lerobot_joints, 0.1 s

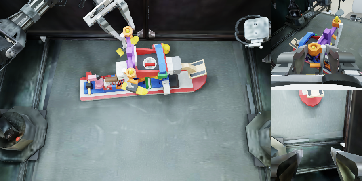R joints -58 -28 17 0 89 -57, 207 -333 286, 19 9 -98, 98 -1 19, 48. L joints 56 28 -26 -61 99 -73, 267 58 280, -63 -62 -47, -63 76 -16, 39. Camera -127 -7 849, 35 5 -94, 3 -100 -4
{"right_j1.pos": -57.7, "right_j2.pos": -28.3, "right_j3.pos": 16.6, "right_j4.pos": 0.0, "right_j5.pos": 89.0, "right_j6.pos": -56.6, "right_grip.pos": 78, "left_j1.pos": 56.2, "left_j2.pos": 28.0, "left_j3.pos": -26.5, "left_j4.pos": -61.0, "left_j5.pos": 98.7, "left_j6.pos": -73.4, "left_grip.pos": 65}

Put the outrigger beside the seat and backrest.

{"right_j1.pos": -57.7, "right_j2.pos": -28.3, "right_j3.pos": 16.6, "right_j4.pos": 0.0, "right_j5.pos": 89.0, "right_j6.pos": -56.6, "right_grip.pos": 78, "left_j1.pos": 56.6, "left_j2.pos": 28.2, "left_j3.pos": -26.4, "left_j4.pos": -62.1, "left_j5.pos": 99.3, "left_j6.pos": -73.8, "left_grip.pos": 0}
